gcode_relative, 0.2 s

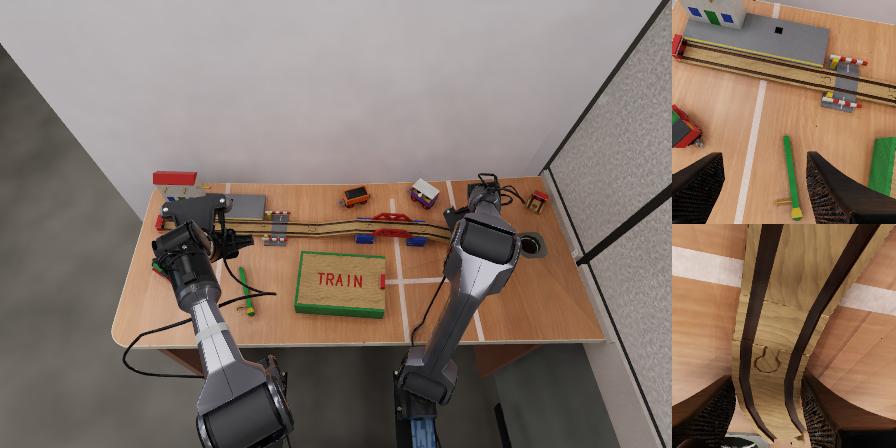R 359 -380 15, 8 -33 -94, 98 22 0, 43. L 243 245 199, 46 8 -88, 18 -98 0, 53. Camera -130 13 921, 50 -1 -86, -2 -100 0

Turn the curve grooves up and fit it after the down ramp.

T1 G91 G1 X0.0 Y0.0 Z0.0 A0.0 B0.0 C0.0 S51.5
T2 G91 G1 X0.0 Y0.0 Z0.0 A0.0 B0.0 C0.0 S54.2
